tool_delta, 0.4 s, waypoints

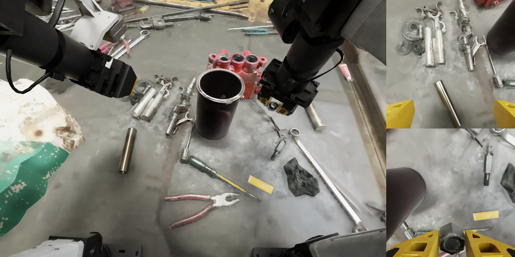R 192 326 275, 8 98 17, 78 4 -62, 21. L -157 265 288, 25 83 50, 89 0 -45, 68. Camera 546, 2 84 54, 100 -2 0

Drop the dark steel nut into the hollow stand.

R507467450511509453479 L500500500500500500501
